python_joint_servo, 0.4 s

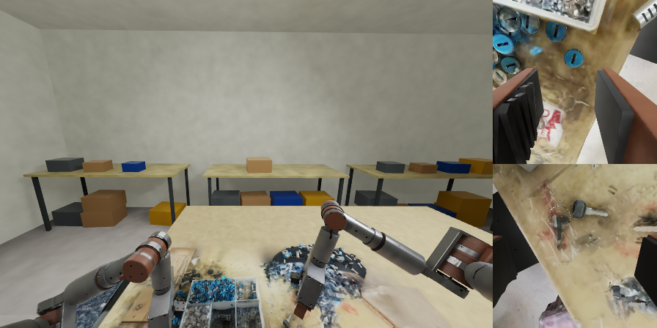R joints -21 60 38 -97 78 103 8, 538 -175 117, 1 24 -97, 88 -45 -11, 72. L joints -135 -76 148 -119 -55 123 -22, 497 227 66, 0 4 -100, -95 -32 -1, 30. Torso joints 515. Base. Camera 126 -2 634, 98 0 -21, 0 -100 1
right.servo_j([-0.374, 1.052, 0.668, -1.684, 1.364, 1.798, 0.143])
right.gripper.move(0.072)
left.servo_j([-2.363, -1.323, 2.575, -2.070, -0.961, 2.142, -0.386])
left.gripper.move(0.030)
torso.move(0.515)
base.move(0.000, 0.000, 0.000)

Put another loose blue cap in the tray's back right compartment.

left.servo_j([-2.296, -1.294, 2.623, -2.059, -0.877, 2.069, -0.348])
